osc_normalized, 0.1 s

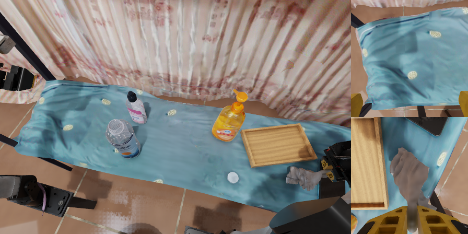R 267 -551 194, 3 -10 -99, -93 -38 1, 8. L 279 361 302, 47 1 -88, 0 -100 -1, 94. Camera 53 -167 702, 47 12 -87, 24 -97 0

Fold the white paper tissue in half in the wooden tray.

[0.000, 0.000, 0.000, 0.000, 0.000, 0.000, 1.00, 0.000, 0.000, 0.000, 0.000, 0.000, 0.000, -1.00]
